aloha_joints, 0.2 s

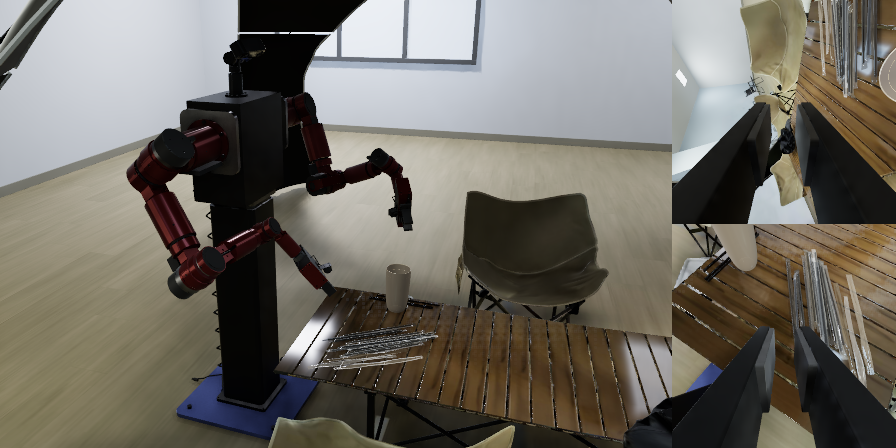R joints 131 -75 -2 101 7 -66 -119, 362 -128 158, 51 33 -79, 57 -82 2, 14. L joints -111 -100 112 -90 -43 62 139, 546 107 314, 39 -83 -40, -10 40 -91, 18. Camera 952 -1674 976, -32 88 -34, 94 34 0
[-1.942, -1.746, 1.949, -1.565, -0.743, 1.084, 2.421, 0.23, 2.285, -1.302, -0.026, 1.767, 0.131, -1.158, -2.071, 0.18]

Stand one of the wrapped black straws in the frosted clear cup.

[-1.942, -1.746, 1.949, -1.565, -0.743, 1.084, 2.421, 0.23, 2.288, -1.253, -0.045, 1.703, 0.247, -1.092, -2.132, 0.19]
